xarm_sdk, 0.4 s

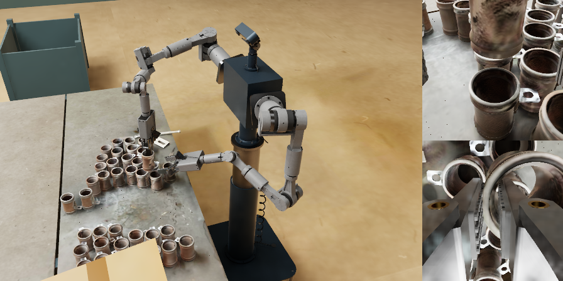R 480 -8 189, 0 0 -100, 58 82 0, 9. L 441 52 146, 77 -54 -34, -57 -82 1, 81. Base. Camera 709 1474 1260, -27 -78 -56, -94 33 0
right.set_servo_cartesian([480.2, -8.2, 188.6, -180.0, 0.3, 144.7])
right.set_gripper_position(97)
left.set_servo_cartesian([440.7, 52.3, 146.2, 178.0, -70.0, -32.9])
left.set_gripper_position(850)
base.move(0.0, 0.0, 0.0)

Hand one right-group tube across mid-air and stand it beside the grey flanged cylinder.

right.set_servo_cartesian([480.1, -8.4, 188.4, -179.9, 0.3, 144.7])
right.set_gripper_position(0)
left.set_servo_cartesian([443.6, 49.1, 145.4, 178.8, -70.0, -33.9])
